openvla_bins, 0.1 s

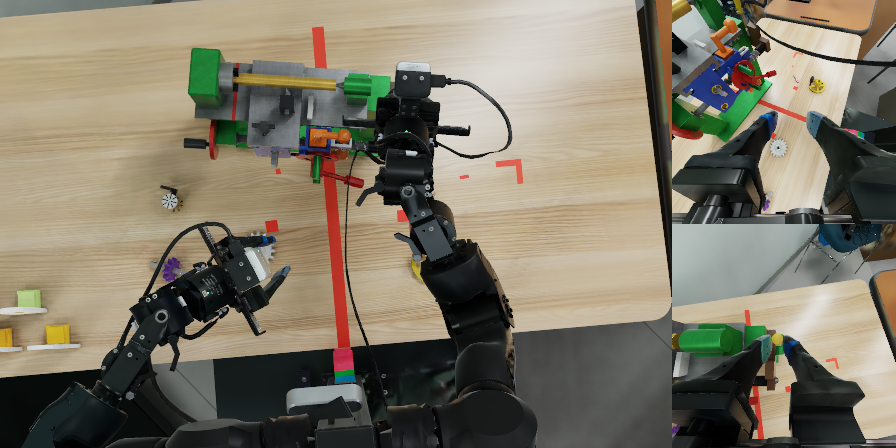R 99 -182 1232, 6 -64 77, 100 8 -2, 13. L -81 43 1237, 71 -38 59, 47 88 -1, 37. Camera 1470, 0 -8 -100

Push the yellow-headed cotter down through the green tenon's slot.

128 129 129 128 128 128 0 128 128 128 128 128 128 102
